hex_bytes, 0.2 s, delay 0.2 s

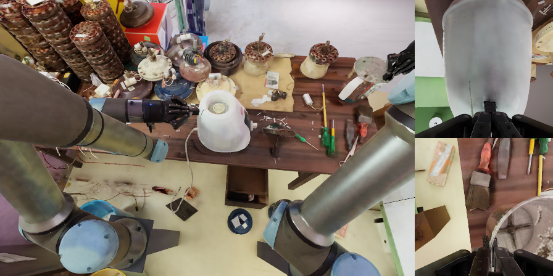R 649 606 534, -13 99 1, -97 -13 21, 4. L -69 560 371, 96 26 13, -13 0 99, 0. Camera 756, -5 90 43, 100 6 0

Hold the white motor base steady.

7F78047E1800800800FFE8008008007FF7F8807FF9
